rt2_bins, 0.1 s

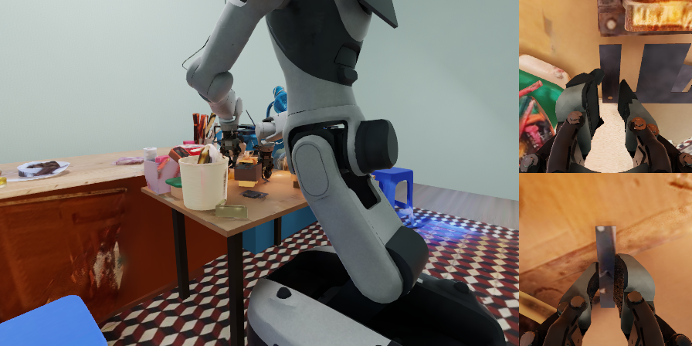R 374 -186 14, 18 -11 -98, -46 -89 1, 13. L 361 42 118, 4 -6 -100, -90 -43 -1, 13. Camera -515 811 352, 66 -71 -23, -74 -68 0

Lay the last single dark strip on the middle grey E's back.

0 127 126 128 128 128 128 255 129 127 128 128 128 127 255
